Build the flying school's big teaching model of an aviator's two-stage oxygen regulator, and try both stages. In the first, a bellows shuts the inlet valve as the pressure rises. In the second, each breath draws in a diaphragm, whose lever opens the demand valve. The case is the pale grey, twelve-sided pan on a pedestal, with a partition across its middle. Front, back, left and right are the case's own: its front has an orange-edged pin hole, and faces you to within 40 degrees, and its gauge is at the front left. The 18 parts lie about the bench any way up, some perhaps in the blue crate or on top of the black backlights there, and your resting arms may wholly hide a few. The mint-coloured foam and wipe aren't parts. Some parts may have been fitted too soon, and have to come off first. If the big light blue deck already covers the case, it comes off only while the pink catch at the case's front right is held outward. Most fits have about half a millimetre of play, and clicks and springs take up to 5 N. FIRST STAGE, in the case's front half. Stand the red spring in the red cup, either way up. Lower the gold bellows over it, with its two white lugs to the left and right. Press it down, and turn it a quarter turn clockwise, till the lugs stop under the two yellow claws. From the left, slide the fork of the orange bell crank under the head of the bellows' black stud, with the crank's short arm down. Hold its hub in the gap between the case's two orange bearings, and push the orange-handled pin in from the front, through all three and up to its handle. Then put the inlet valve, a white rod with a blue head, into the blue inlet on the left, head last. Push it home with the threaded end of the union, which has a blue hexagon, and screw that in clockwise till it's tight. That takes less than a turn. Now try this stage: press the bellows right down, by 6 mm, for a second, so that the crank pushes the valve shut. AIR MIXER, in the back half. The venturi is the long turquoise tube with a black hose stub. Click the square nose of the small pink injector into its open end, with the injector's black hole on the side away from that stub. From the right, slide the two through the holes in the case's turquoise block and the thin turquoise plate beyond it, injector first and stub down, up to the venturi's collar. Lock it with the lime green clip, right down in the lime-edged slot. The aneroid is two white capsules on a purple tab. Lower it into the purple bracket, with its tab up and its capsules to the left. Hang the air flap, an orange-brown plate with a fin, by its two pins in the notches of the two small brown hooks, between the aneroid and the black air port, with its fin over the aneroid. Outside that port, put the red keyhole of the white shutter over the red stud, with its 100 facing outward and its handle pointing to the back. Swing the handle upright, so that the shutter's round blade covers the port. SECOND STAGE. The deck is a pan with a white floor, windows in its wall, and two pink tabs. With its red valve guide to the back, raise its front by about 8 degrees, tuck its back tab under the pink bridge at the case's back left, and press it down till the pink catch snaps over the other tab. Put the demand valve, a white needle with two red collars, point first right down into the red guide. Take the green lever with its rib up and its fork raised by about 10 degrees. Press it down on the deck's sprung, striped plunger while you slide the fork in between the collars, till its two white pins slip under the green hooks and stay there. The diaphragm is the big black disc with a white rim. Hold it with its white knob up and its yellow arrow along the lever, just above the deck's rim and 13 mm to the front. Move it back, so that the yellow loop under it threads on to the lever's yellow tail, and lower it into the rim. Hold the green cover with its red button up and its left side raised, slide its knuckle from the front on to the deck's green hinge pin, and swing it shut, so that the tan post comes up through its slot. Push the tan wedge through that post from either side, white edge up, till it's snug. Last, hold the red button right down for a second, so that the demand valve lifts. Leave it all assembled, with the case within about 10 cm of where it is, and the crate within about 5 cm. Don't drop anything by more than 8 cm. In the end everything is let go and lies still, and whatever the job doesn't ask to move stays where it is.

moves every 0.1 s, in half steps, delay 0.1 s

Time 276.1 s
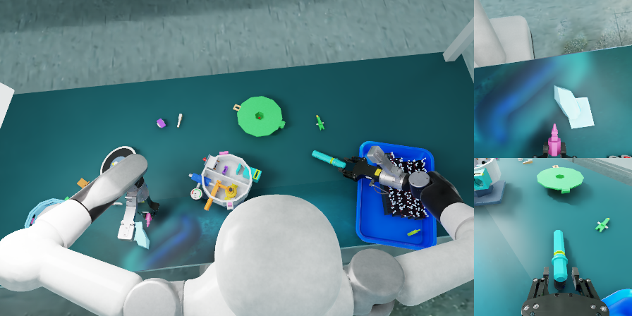C569 R589804358428551547554500584039e635711275 L418801314498597474400500506019e387696274

R494506504
R492506506
R488508505
R492506504
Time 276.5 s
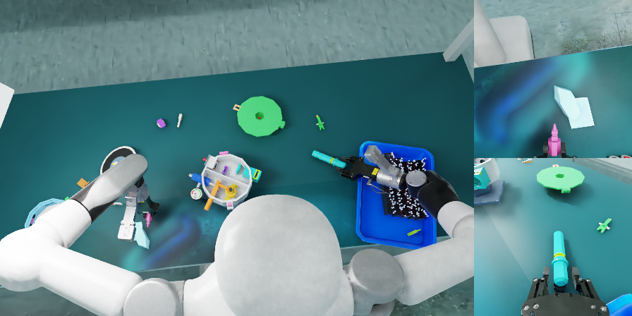C569 R587805359428551547554500584039e634712276 L418801314498597474400500506019e387696274

R496502502500500502461
R500500500500500500461
R500502498498500500475
R500502498498500500479
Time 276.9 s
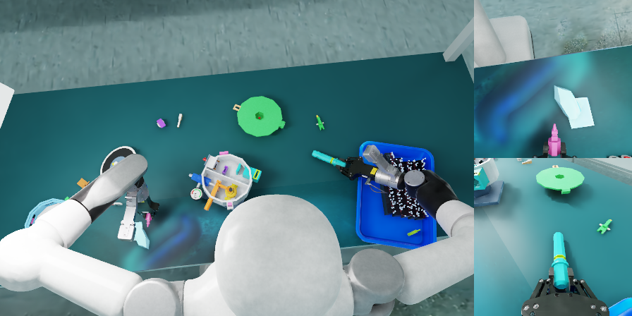C569 R587805360428550547555500584022e634712277 L418801314498597474400500506019e387696274

R500502498500498500479
R500502498500498500479
hold
hold
